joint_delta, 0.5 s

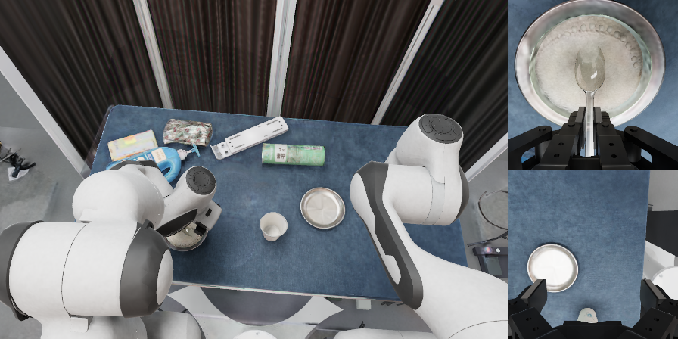R joints 0 -40 -1 -154 0 113 46, 329 -254 306, -1 1 -100, -100 2 1, 85. L joints 8 -3 -10 -163 47 155 22, 349 258 73, 5 31 -95, -92 38 7, 7. Camera -46 34 1172, 46 1 -89, 6 -100 2

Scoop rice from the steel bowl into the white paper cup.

L499493501496499499501494
